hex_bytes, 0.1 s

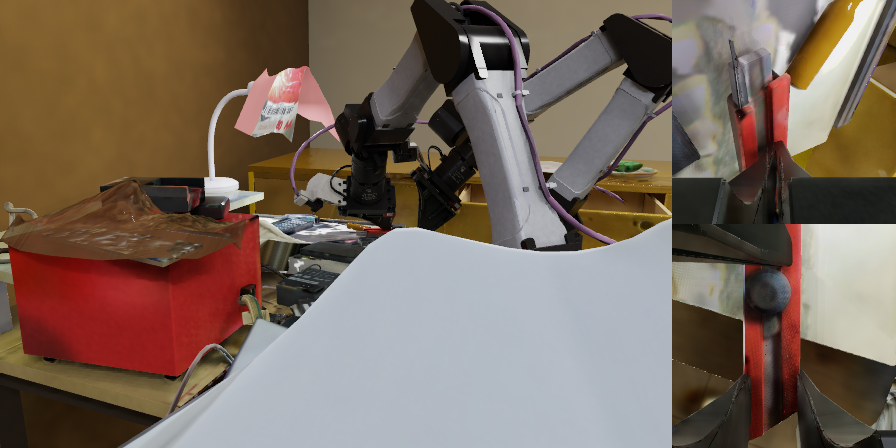R 160 262 1015, -69 72 2, 3 0 100, 22. L 89 255 1016, -1 79 61, 1 -61 79, 0. Camera 321, 0 24 97, 100 0 0

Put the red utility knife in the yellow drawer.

800800800800800800FFF7C27FF7FF7F98097EBFFF
